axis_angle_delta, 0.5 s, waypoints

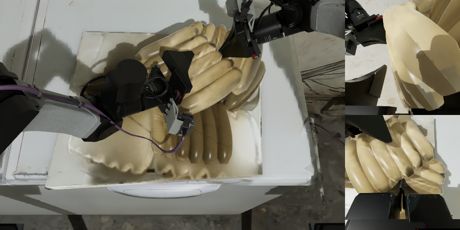R 423 -127 127, -8 90 -43, 100 7 -4, 0. L 375 -38 128, 45 -84 -30, -19 24 -95, 86. Camera -3 1 773, 38 -2 -93, 0 -100 2

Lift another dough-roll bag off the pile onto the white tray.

right position: 1.7 -1.9 1.3; rotation: -0.42 -0.49 -0.76 4.7
left rotation: -0.15 -0.52 0.84 0.1; gripper: 8.7
